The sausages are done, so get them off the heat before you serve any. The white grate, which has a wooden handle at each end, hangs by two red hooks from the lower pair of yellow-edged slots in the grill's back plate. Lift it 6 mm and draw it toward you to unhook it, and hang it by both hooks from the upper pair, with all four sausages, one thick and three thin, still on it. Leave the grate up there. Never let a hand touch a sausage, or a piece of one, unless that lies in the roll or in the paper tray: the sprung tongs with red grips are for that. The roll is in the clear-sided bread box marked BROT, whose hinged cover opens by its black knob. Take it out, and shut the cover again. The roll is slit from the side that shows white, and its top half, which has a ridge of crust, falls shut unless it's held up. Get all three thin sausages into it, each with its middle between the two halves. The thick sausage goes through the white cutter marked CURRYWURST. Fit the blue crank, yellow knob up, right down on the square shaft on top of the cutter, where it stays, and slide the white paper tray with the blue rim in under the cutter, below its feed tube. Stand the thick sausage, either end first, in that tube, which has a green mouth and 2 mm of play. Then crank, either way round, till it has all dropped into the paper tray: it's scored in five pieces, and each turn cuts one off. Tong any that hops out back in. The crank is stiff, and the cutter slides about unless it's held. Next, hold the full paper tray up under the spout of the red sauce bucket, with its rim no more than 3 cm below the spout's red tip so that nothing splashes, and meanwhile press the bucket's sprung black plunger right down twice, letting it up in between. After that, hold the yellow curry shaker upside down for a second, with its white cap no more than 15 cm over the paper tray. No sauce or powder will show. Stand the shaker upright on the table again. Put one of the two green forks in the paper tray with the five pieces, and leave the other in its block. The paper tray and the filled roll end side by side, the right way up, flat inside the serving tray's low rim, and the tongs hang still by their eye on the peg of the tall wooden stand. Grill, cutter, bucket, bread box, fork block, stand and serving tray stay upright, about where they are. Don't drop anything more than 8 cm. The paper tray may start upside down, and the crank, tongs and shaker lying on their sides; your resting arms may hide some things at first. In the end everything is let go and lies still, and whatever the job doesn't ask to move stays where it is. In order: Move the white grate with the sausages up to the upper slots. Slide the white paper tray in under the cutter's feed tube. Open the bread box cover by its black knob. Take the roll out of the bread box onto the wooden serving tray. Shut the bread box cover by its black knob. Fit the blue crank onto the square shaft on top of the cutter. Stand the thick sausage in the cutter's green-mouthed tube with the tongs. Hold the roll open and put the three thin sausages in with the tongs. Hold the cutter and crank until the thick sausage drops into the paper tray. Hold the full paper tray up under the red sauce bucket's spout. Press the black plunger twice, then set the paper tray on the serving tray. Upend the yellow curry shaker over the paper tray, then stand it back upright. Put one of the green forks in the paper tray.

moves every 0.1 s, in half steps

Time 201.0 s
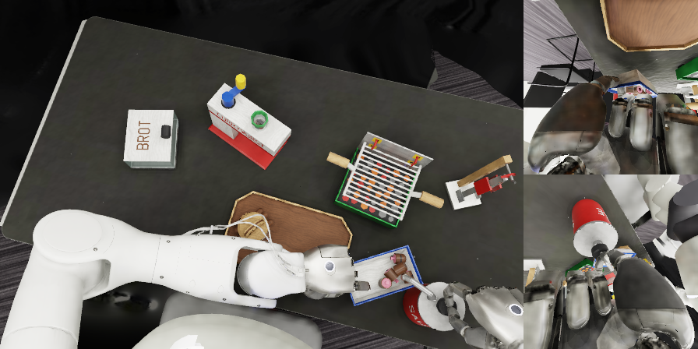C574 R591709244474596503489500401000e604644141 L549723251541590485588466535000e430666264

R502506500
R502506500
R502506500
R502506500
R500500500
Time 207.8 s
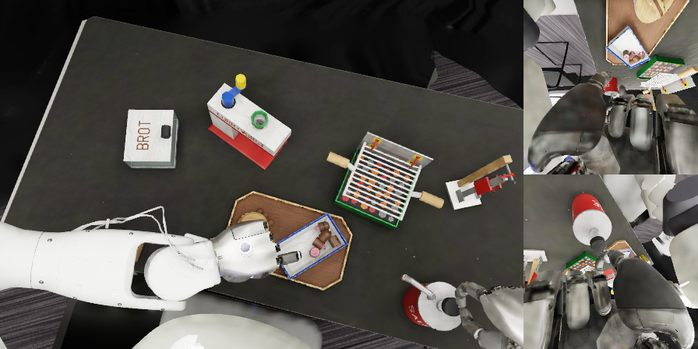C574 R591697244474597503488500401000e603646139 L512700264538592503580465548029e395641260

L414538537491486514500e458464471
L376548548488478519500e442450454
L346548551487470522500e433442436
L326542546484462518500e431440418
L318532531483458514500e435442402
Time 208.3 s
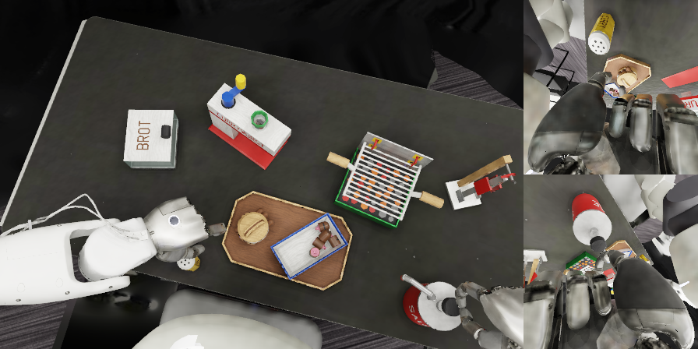C574 R591697244474597503488500401000e603646139 L477713275522598498571486569029e380627246

L323520516483454508500e445448392
L337514498484454502500e459456390
L359510485485456499500e470470392
L396500488490462494500e481484406
L426500485492470494500e491490428
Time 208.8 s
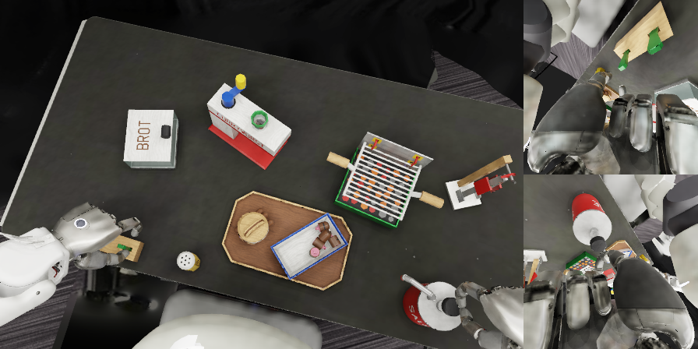C574 R591697244474597503488500401000e603646139 L435717274523597492535500594029e369617217

L460498489497482497500e496494458
L487498497500494498500e499498486
hold
hold
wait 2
R500460500502500500540
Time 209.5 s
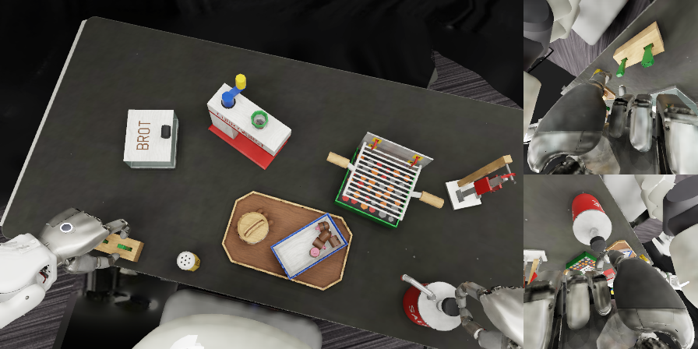C574 R591695244474597503489500401008e603646139 L431716273525597492530500595029e369616212

R500420500502500500540
R502452500500500500540
R500492500500500500526
R500500500500500500513
hold
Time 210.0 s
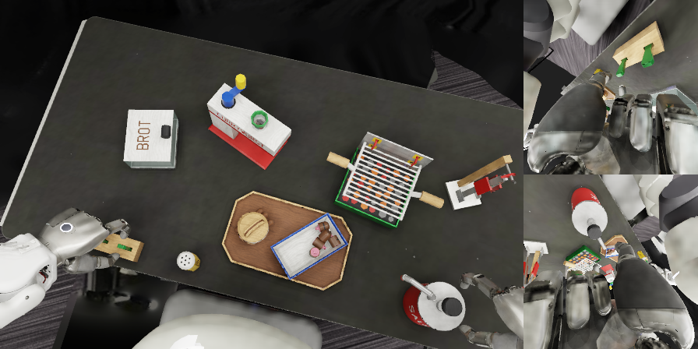C574 R591687244474597503489500401059e603646139 L431716273525597492530500595029e369616212

hold
hold
R500502500e502498501
R503506505498498499500e509490510
R503508514495494495500e516478525
R501512520492490492500e523470536
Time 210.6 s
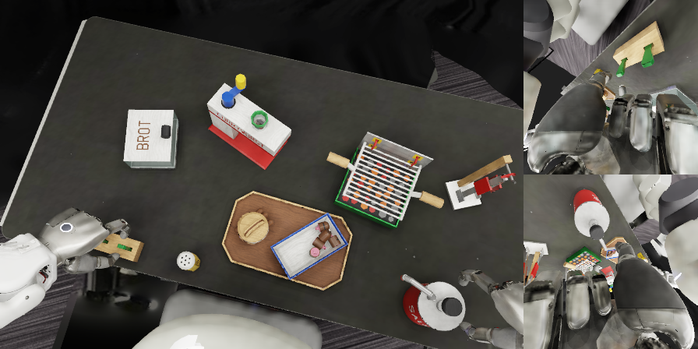C574 R592689246477597500492498400059e605643143 L431716273525597492530500595030e369616212

R496518528489488490500e526466549
R488522536489484490500e528466563
R474530547490480492500e527470578
R458538555490478494500e522478593
R436542561493476496500e516490603
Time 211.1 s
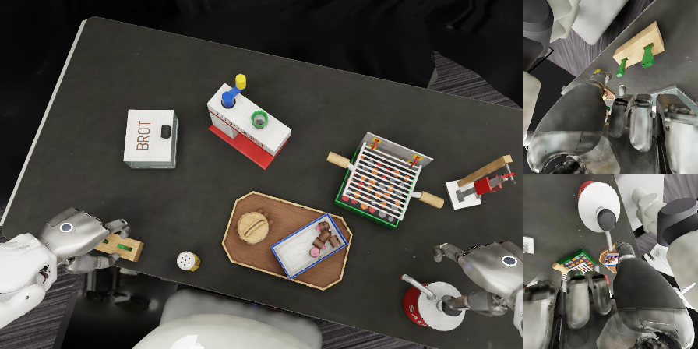C574 R585696258485598487508488401059e611636164 L431716273525597492530500595030e369616212

R415550566494472499500e507504614
R390558563493472506500e496522620
R364562559495472512500e484538621
R343564550494472518500e468554617
R324560536495474524500e454568608
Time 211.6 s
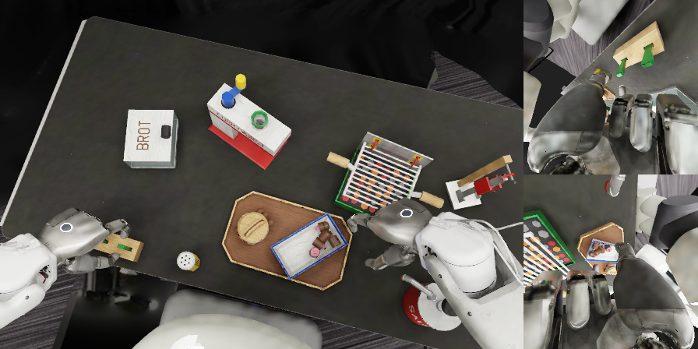C574 R550712274480595478535486407059e607645194 L431716273525597492530500595030e369616212

R312554522494476528500e442578594
R307546509493480530500e431584582
R306534497493484532500e423584566
R316520487494486534500e421580550
R329506481491490533500e420574536
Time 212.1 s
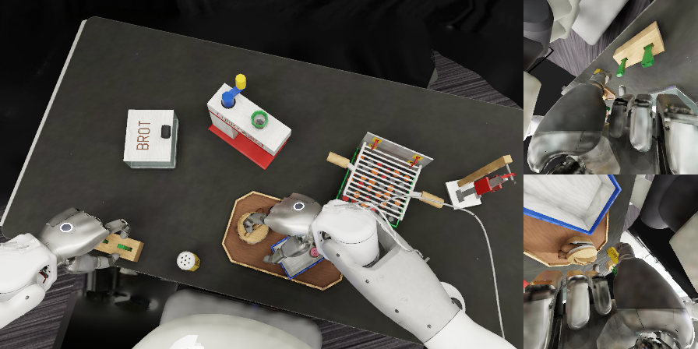C574 R499722274457584467552494415059e588666213 L431716273525597492530500595030e369616212

R346498477491494531500e423566523
R371492477492496529500e431554512
R399488481493496522500e442542508
R427488487495498515500e458528504
R459492491498500509500e476516502
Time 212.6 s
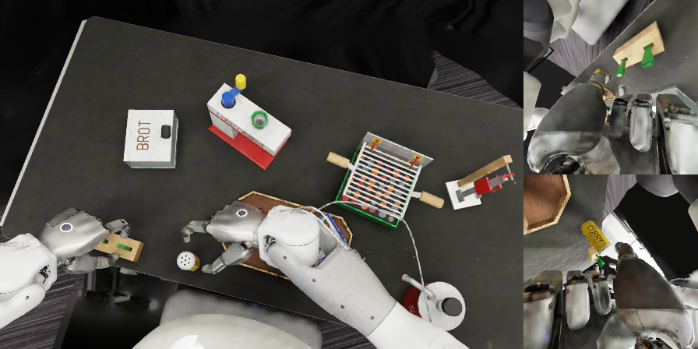C574 R471719269442571461556500417059e573679216 L431716273525597492530500595030e369616212

R487498497e492506500
hold
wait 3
R491508498
R485518495
R484522494
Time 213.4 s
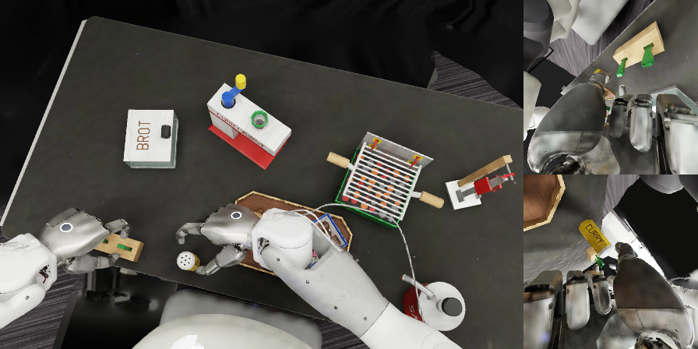C574 R468722269441571461555500417059e571680216 L431716273525597492530500595030e369616212

R486520493
R486520493
R488522493
R490524492
R490524492
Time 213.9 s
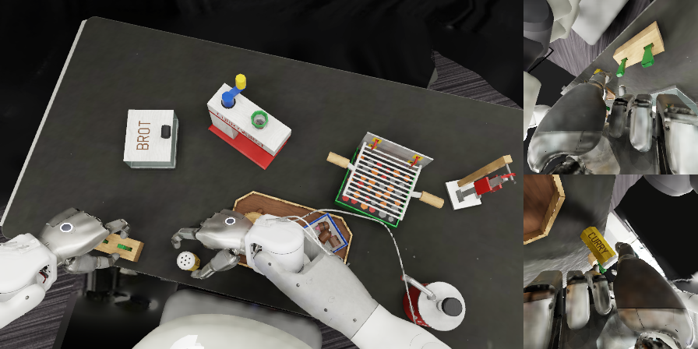C574 R465728267441571461555500417059e568682216 L431716273525597492530500595030e369616212

R488524493
R490520494
R495508495500500500460
R498502499500500500460
R500502500500500500467
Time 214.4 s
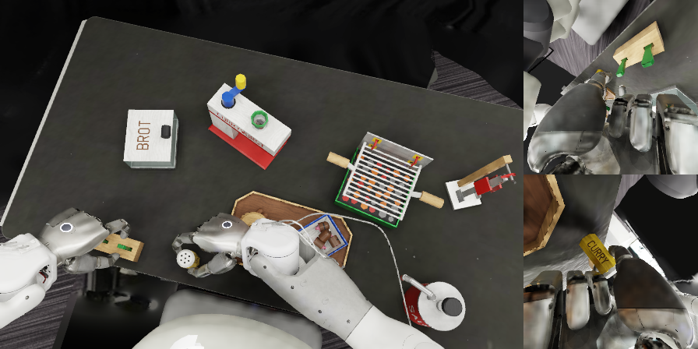C574 R463731266441571461555500417032e566683215 L431716273525597492530500595030e369616212

R500500500500500500472
R500500500500500500472
R500500500500500500472
R500460500
R500420500
R511440504493504504490
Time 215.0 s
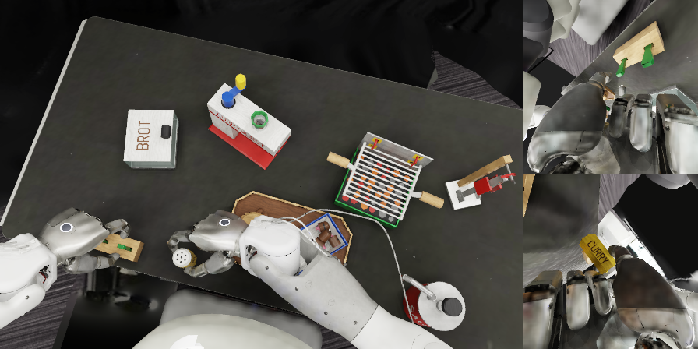C574 R463721266440570460555500416032e569682216 L431716273525597492530500595030e369616212

R521472501485508508490
R521480501483510508490
R521478503483510508490
R513488501491506504490
hold
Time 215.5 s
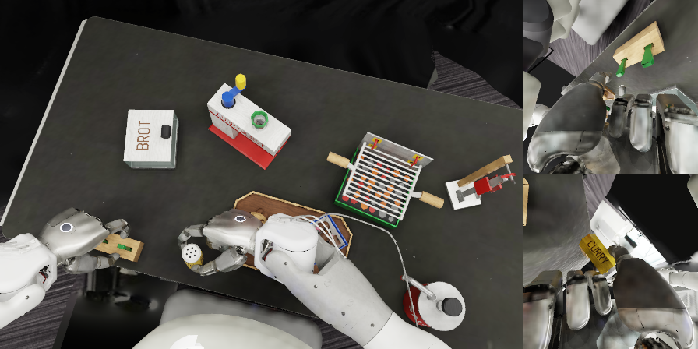C574 R468716266433561457549493413032e572682212 L431716273525597492530500595030e369616212

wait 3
Re500500500
R502496500495502503490e501502496
R506494499487506507490e504504491
R508492498482510510490e507506486
R510488500477512514490e508508484
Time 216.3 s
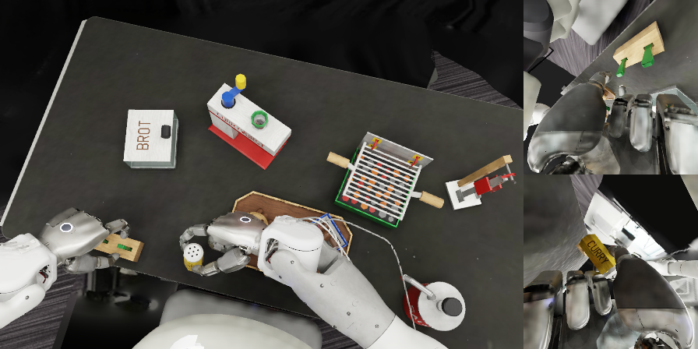C574 R469714266427551455545486412032e573684210 L431716273525597492530500595030e369616212

R514486499473514515490e511508479
R518486500469516518490e512508474
R523484501466518521490e514510472
R528482504462518521490e515510468
R532482505460518522490e515510468
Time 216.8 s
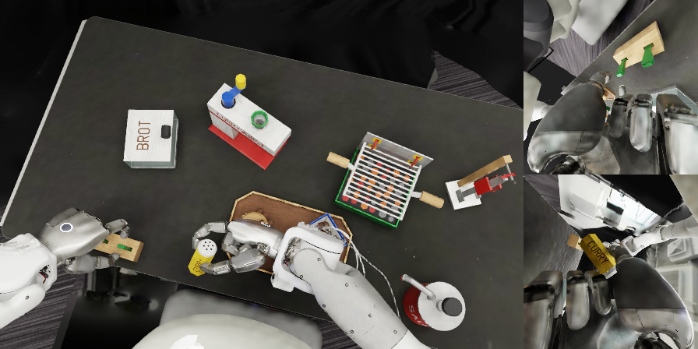C574 R475709267412520456535464414032e577686203 L431716273525597492530500595030e369616212

R536482504459520524490e516508465
R540482505459520524490e518506463
R545482506457518525490e516506463
R547482507457516527490e514506464
R549482507459516528490e514504464
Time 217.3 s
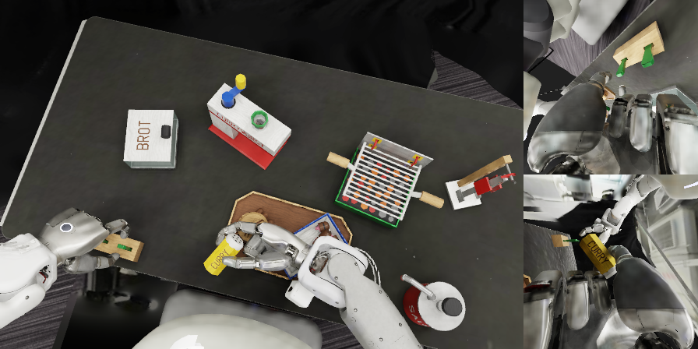C574 R485704268406485470533441426032e581688194 L431716273525597492530500595030e369616212

R551482506459516528490e516502463
R553486506461514528490e514500464
R555486505466512529490e512500466
R554486503467510526490e513498468
R552486504469510526490e513496468
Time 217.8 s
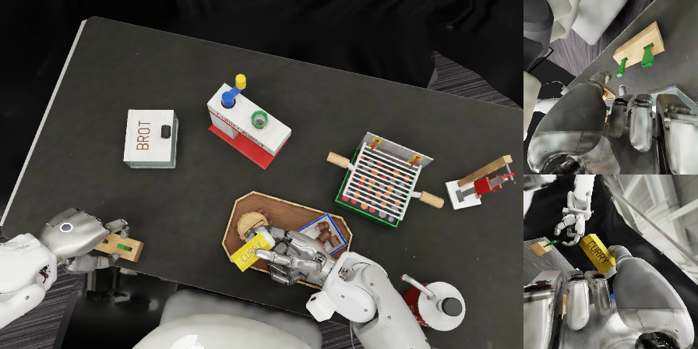C574 R501698270414450496545428447032e585688183 L431716273525597492530500595030e369616212

R548488505473510525490e512496472
R546490503477508522490e510496475
R542490502480506519490e509496477
R535492500485506516490e508496482
R529494499489504513490e506496484
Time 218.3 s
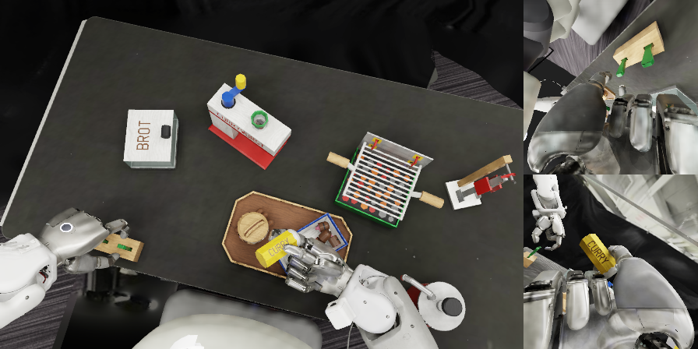C574 R513695271425435513555428458032e587686177 L431716273525597492530500595030e369616212

R521496501492502510490e504498491
R511498502495502505490e503498495
Re501500498
hold
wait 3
R506502501491504513490
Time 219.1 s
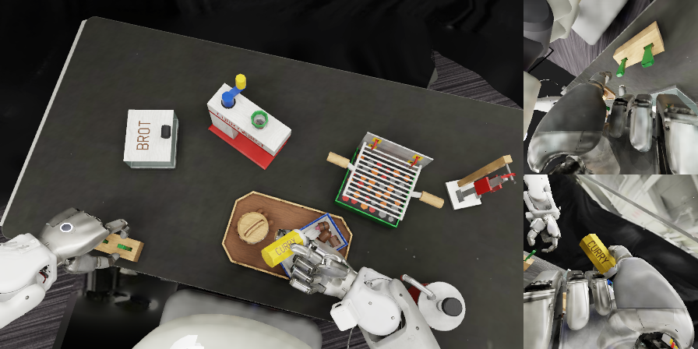C574 R515695271429432517559429460032e588686176 L431716273525597492530500595030e369616212

R511506504481506523490
R512508505477506526490
R514506505477506526490
R514506505477506526490e505496495
R512508505477506526490e505496495
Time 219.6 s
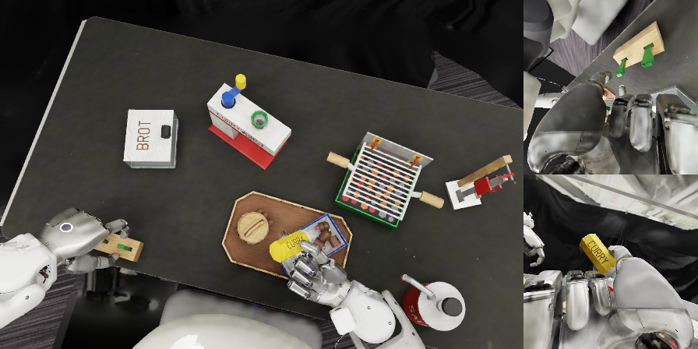C574 R518697272447422535572438470032e587687173 L431716273525597492530500595030e369616212

R514506505477508524490
R511506504477508524490
R514508505477506526490
R514506505479506526490
R507504502487504513490
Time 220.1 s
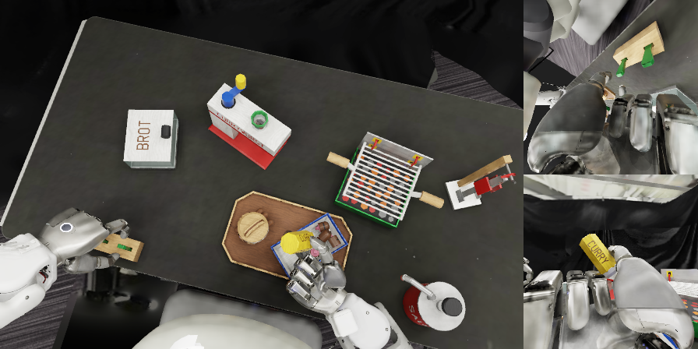C574 R522698274470422555584451477032e586688170 L431716273525597492530500595030e369616212

R504504501489502513490e509494502
R509504504486504518490e509494502
R509502504487504515490
R507502502487504513490
R507504502487504513490
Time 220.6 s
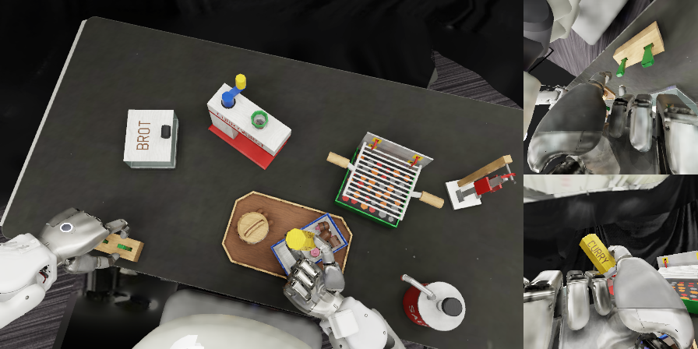C574 R524699275482426565590460480032e586687169 L431716273525597492530500595030e369616212

R509504504487504515490
R507504502490504511490
R504504501490504511490
R507504502487504515490
R507504502487504515490e506494501
